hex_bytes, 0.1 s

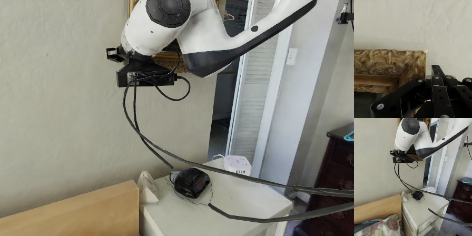R -151 60 661, -41 33 85, -90 0 -44, 0. Camera 517, 1 34 94, 100 -4 0

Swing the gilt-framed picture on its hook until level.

7F87FE800800800800FFF
